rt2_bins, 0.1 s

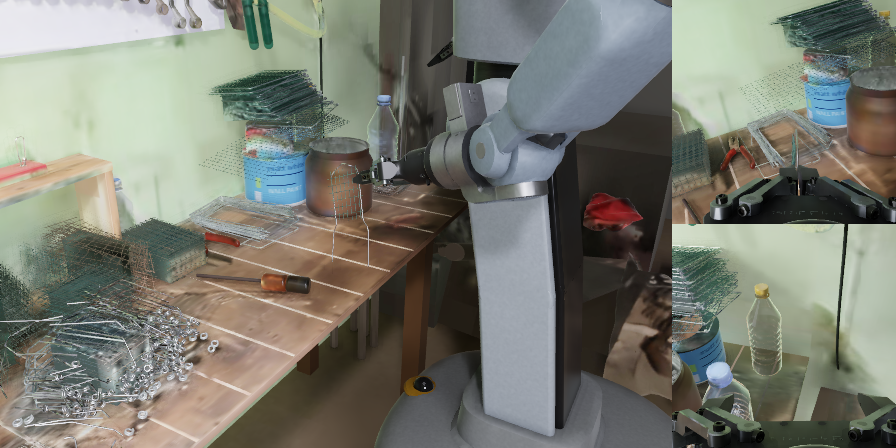R 292 -336 267, 76 21 -61, 26 -97 -1, 103. L 180 192 170, 87 -30 -38, -39 -91 -16, 4. Camera -258 987 484, 47 -79 -39, -86 -52 0

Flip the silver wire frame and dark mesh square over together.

0 128 128 128 128 128 128 0 127 128 127 92 143 142 255
